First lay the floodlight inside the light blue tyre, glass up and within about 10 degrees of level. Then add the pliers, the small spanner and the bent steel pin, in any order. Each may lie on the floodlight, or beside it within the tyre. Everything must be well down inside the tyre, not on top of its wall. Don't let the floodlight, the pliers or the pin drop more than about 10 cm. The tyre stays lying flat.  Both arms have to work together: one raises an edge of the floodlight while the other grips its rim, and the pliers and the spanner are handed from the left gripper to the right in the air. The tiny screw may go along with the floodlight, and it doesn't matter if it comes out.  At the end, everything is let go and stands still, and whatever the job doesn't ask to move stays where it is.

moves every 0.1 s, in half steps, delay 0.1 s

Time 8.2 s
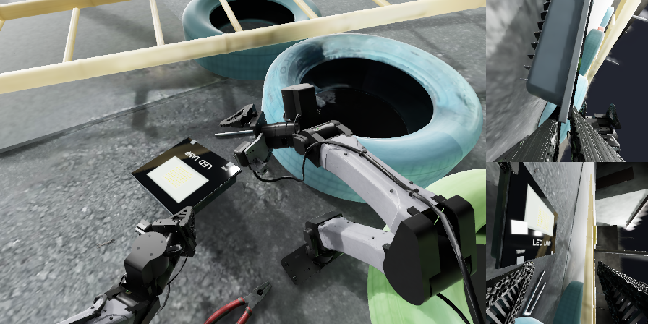C552 R488621360411539524468409528094 L465646329523529593474410535012

R491490483501490505500 L496456511516496496490
R495490485501492505500 L503468507514500497490
R496492491502494504500 L510478503511504497490
R497496493 L511478502508504498490
L511480502508504498490
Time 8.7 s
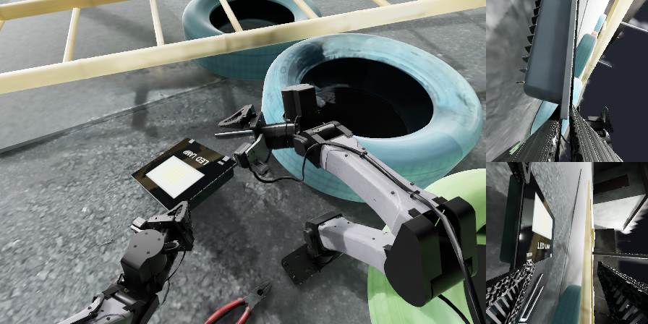C552 R487619358409536520469408526094 L463643330519526595472409530011

L511482502508504498490
L511482502508504498490
L511484502508506498490
L509488501505506499490
L510490499504506498490
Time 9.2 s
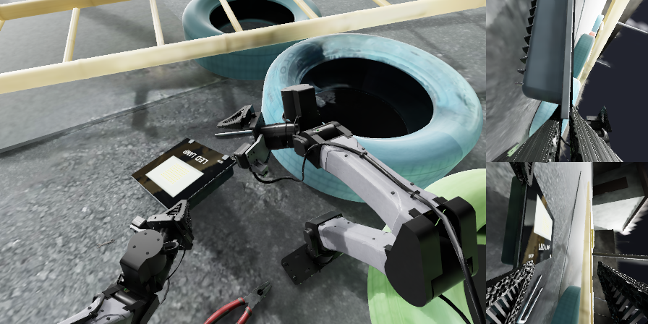C552 R487619358409536520469408526094 L463642330519524595472408528010

L510492499504506498490
L509492501504504498490
L507492500
L507492500
L504494500
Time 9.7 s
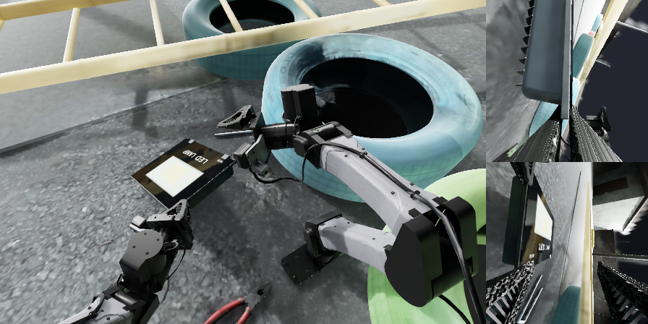C552 R487619358409536520469408526094 L463641330519523595472408528010

L504494500
L504494500
L505494499
L505494499
L505494499
L504494500
L504494500
L504494500
L504494500
R506516501505506503500 L504494500
R510534499511510504500 L504494500
R518562490510514506500 L503494499
R522572487510518506500 L503494499
R518572490509518508500 L503494499
R512566495511520509500 L503494499
